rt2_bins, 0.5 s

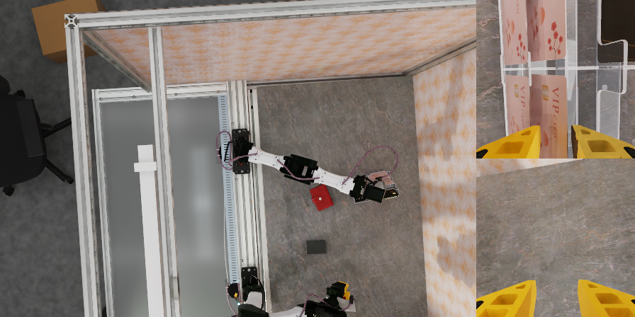R 388 -292 162, 76 27 -59, 15 -96 -25, 31. L 507 111 72, 36 -8 -93, 13 -98 13, 22. Camera -54 286 2000, 2 -1 -100, 100 -7 2

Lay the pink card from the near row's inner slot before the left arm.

0 128 128 128 128 128 128 168 136 136 131 141 117 129 193
